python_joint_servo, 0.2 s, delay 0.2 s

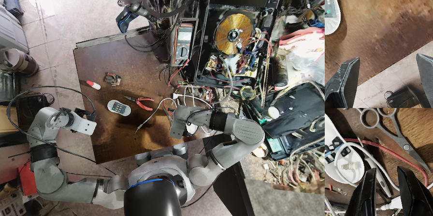R joints -115 -80 112 -37 13 -2 64, 192 -132 64, -3 3 -100, 49 87 2, 19. L joints -121 76 -127 28 -37 -41 -87, 272 241 102, -12 -13 -98, -80 60 2, 54. Camera 199 -59 705, 8 -3 -100, -26 -96 1
right.servo_j([-2.007, -1.401, 1.947, -0.645, 0.231, -0.039, 1.113])
right.gripper.move(0.019)
left.servo_j([-2.104, 1.333, -2.224, 0.484, -0.643, -0.716, -1.522])
left.gripper.move(0.054)

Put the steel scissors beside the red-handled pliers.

right.servo_j([-2.000, -1.309, 1.920, -0.558, 0.138, -0.270, 1.108])
